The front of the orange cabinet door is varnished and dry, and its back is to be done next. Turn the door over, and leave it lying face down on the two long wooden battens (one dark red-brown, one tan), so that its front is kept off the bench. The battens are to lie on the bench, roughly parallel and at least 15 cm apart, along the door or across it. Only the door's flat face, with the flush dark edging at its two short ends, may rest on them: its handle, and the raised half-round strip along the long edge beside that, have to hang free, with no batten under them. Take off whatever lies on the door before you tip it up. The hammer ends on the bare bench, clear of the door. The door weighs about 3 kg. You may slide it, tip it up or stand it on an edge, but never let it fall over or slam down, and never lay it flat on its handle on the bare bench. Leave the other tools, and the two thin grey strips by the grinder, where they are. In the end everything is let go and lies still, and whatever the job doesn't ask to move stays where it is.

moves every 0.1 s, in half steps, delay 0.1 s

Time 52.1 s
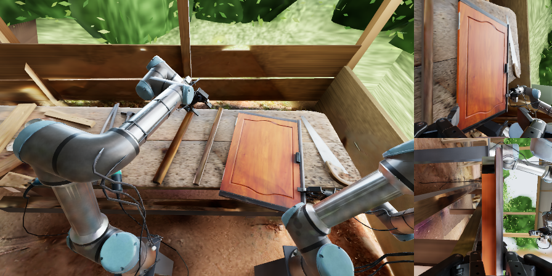C551 R621724345404511526490401503028 L499652414571568481566427482087

R492438502495500482490
R492446502496500484490
R494462501498500487490
R496476500498500492490
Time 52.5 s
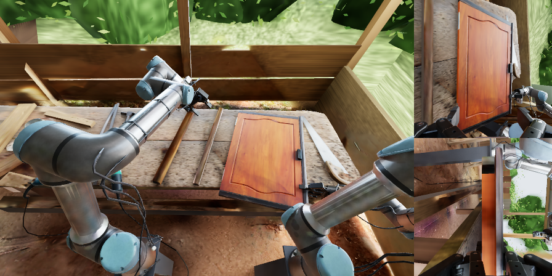C551 R620717345405518525483402505028 L499652414571568481566427482087

R496488500
R497494499
hold
hold
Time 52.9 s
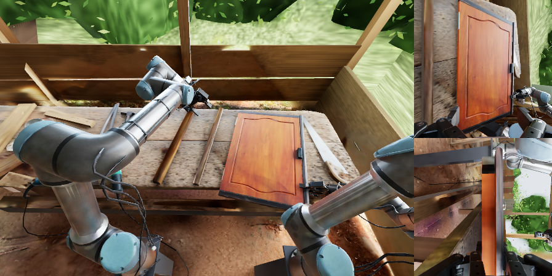C551 R619714345405521525480402506028 L499652414571568481566427482087

hold
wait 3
R498490501501500497490 L516484496498500492500
R496478502499500494490 L533468490495500485500
R490452503497500486490 L555448485494500474500
